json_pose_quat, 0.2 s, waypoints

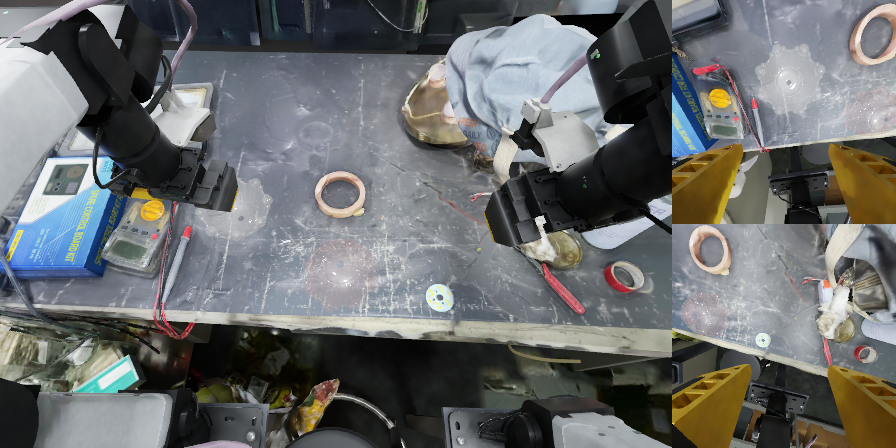R 239 -208 202, 21 5 -98, 25 -97 1, 77. L 288 229 165, 10 -3 -99, -17 -98 1, 87. Camera 35 15 571, 46 3 -89, 2 -100 -2
{"right": {"position": [0.239, -0.208, 0.202], "rotation": [0.010, -0.986, -0.125, -0.109], "gripper": 0.077}, "left": {"position": [0.288, 0.229, 0.165], "rotation": [0.011, 0.995, -0.086, 0.053], "gripper": 0.087}}

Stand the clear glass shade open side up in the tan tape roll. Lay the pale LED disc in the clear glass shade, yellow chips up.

{"right": {"position": [0.217, -0.171, 0.147], "rotation": [-0.001, -0.981, -0.187, -0.042], "gripper": 0.067}, "left": {"position": [0.292, 0.218, 0.107], "rotation": [0.004, 0.995, -0.100, 0.011], "gripper": 0.085}}
